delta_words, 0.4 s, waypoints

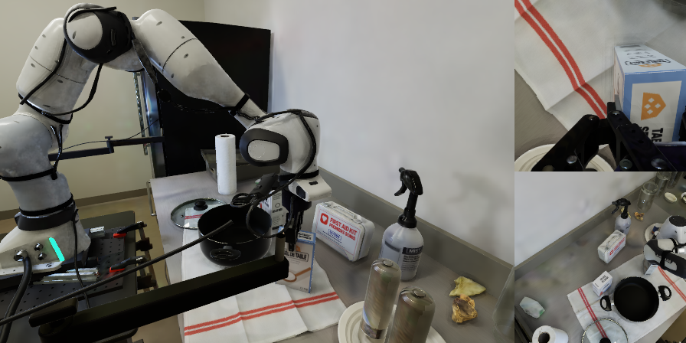R 95 426 572, -1 100 0, 33 1 94, 41. Camera 564, 0 36 93, 100 0 0

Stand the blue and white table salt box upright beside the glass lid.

R right 6 up 14 near 2 close 40
